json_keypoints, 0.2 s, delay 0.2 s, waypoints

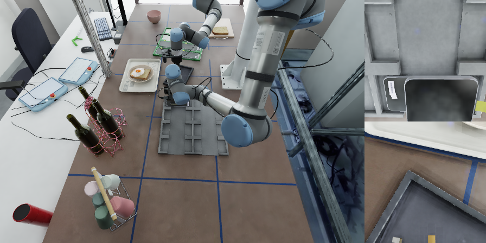R 451 40 62, 1 0 -100, 22 -98 0, 12. L 443 279 87, -1 -36 -93, 100 -1 0, 76. Camera 369 1127 995, 3 -58 -82, -100 -4 -1
{"right": {"points": [450.8, 40.8, 182.1, 448.0, 55.8, 62.0, 455.0, 24.9, 62.1]}, "left": {"points": [443.9, 322.0, 198.8, 491.0, 278.8, 86.5, 394.9, 279.7, 86.9]}}

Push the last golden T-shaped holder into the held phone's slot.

{"right": {"points": [428.5, 102.4, 211.2, 415.0, 110.2, 91.2, 441.9, 94.5, 91.2]}, "left": {"points": [443.3, 320.9, 198.9, 470.8, 278.3, 86.6, 415.1, 278.4, 86.7]}}
